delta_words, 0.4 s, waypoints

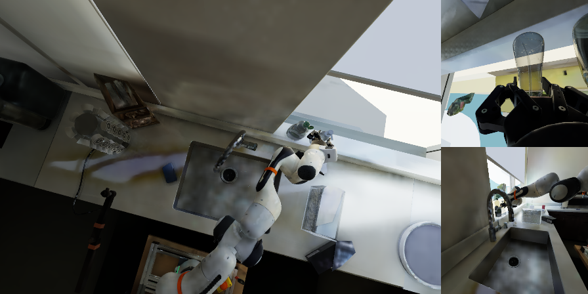R 524 1155 284, 51 61 60, -76 -1 65, 58. Camera 1356, 0 98 19, 100 0 0

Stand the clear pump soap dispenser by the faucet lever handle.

R right 0 cw 1 close 53
